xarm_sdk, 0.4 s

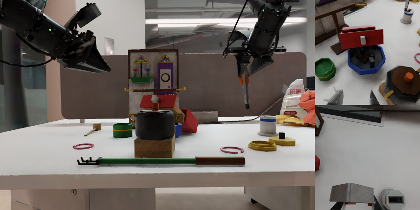R 563 -257 191, 73 9 -67, 14 -99 3, 26. L 407 123 189, 66 -63 -42, -69 -72 0, 28. Camera -32 -14 118, 100 3 -3, 3 -100 -2
right.set_servo_cartesian([563.4, -257.4, 191.3, 177.6, -47.7, 10.1])
right.set_gripper_position(255)
left.set_servo_cartesian([406.6, 122.5, 188.6, 179.7, -65.2, -43.4])
left.set_gripper_position(271)

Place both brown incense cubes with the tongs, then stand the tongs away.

right.set_servo_cartesian([569.3, -301.2, 187.9, 181.3, -49.1, 9.0])
right.set_gripper_position(149)
left.set_servo_cartesian([406.9, 122.7, 188.6, 179.7, -65.2, -43.4])
left.set_gripper_position(276)
